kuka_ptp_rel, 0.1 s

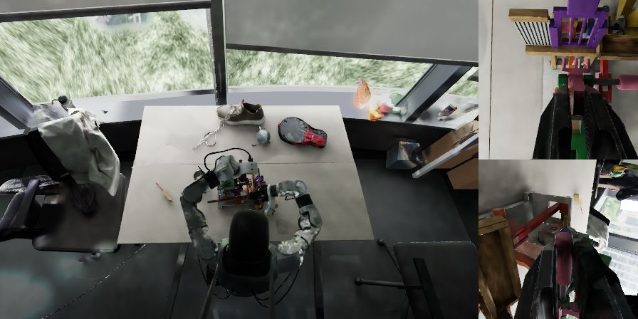R joints -63 -45 38 23 -17 -74 42, 254 -3 149, -12 86 -49, -8 49 87, 12. L joints -113 47 -84 15 -55 51 -58, 322 20 172, 6 -42 -90, -99 -12 -1, 9. Camera -92 37 1154, 46 1 -89, 7 -100 2

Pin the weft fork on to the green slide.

R: PTP_REL {A1 -0.45, A2 0.43, A3 0.02, A4 1.12, A5 -0.28, A6 -0.57, A7 -0.09}
R: GRIP(0.0)
L: GRIP(0.0)
